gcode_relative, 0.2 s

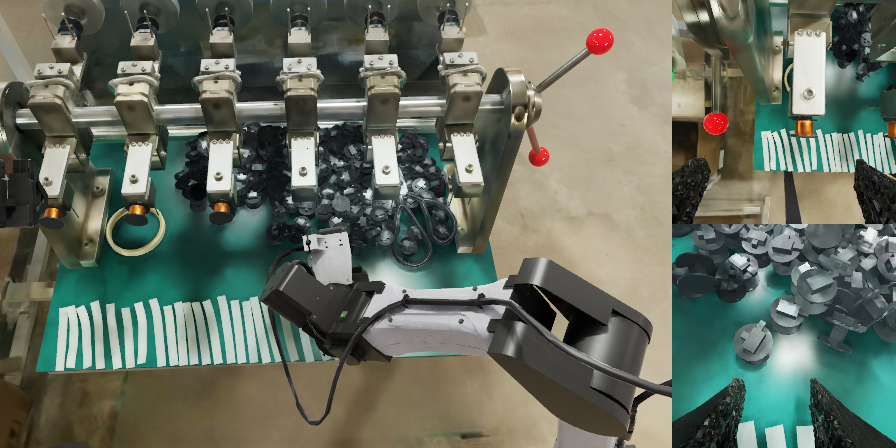R 291 -12 32, 71 2 -70, 9 -99 6, 44. L 277 351 296, 45 -2 -89, 1 -100 2, 94. Camera -76 4 841, 49 -3 -87, -5 -100 1

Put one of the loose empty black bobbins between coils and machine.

T1 G91 G1 X0.3 Y-0.9 Z0.2 A0.1 B0.1 C-0.1 S42.5
